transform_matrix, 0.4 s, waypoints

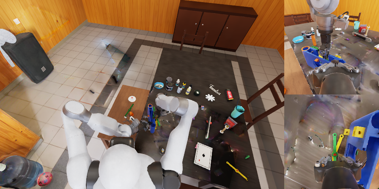R 533 -222 27, 6 4 -100, -28 96 2, 23. L 430 -165 127, 51 -71 -49, -81 -59 0, 0. Camera -119 -62 1162, 63 -1 -77, 1 -100 2
right matrix: -0.959 -0.278 0.061 0.533 -0.276 0.960 0.043 -0.222 -0.070 0.024 -0.997 0.027; gripper: 0.023
left matrix: 0.292 -0.810 0.509 0.430 -0.397 -0.587 -0.705 -0.165 0.870 0.003 -0.493 0.127; gripper: 0.000

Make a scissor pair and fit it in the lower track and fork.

right matrix: -0.959 -0.279 0.059 0.532 -0.277 0.960 0.043 -0.214 -0.069 0.025 -0.997 0.027; gripper: 0.000
left matrix: 0.297 -0.807 0.510 0.430 -0.403 -0.590 -0.699 -0.163 0.866 0.002 -0.501 0.123
